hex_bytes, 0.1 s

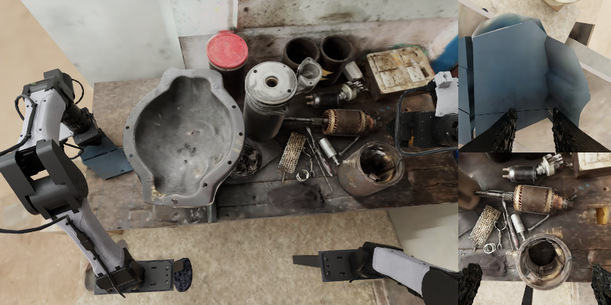R 392 554 253, -5 89 46, 100 3 6, 94. L -402 816 331, 3 100 -6, -50 7 87, 33. Camera 872, 1 94 33, 100 -1 0

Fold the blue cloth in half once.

80080080080080080000080777D71378B7FA878691
